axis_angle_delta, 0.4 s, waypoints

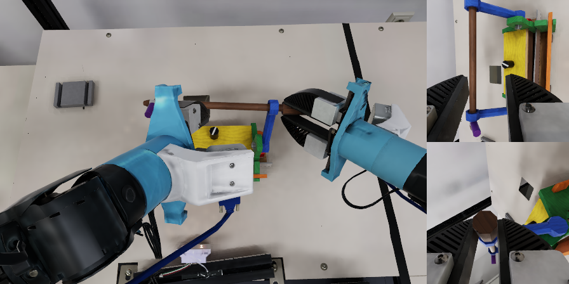R 317 -166 181, 67 61 -42, -55 2 -84, 20. L 259 -20 220, 55 -35 -76, -81 1 -59, 39. Camera 105 -31 619, 34 -1 -94, -3 -100 0

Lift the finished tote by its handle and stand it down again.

right position: -2.5 0.9 0.5; rotation: 0.18 -0.72 0.67 3.7; gripper: 0.0
left position: 0.0 0.0 0.0; gripper: 4.0
